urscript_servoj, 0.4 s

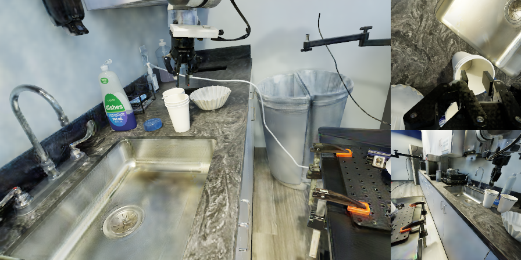R joints -9 17 -6 -110 15 132 21, 628 -129 181, 13 14 -98, 70 69 20, 30. Camera 286 534 391, 39 -79 -47, -92 -36 -15
servoj([-0.1588, 0.3026, -0.0985, -1.9140, 0.2546, 2.3006, 0.3594])
rq_move(167)

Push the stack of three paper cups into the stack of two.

servoj([-0.2015, 0.3565, -0.1064, -1.9055, 0.2799, 2.3340, 0.2859])
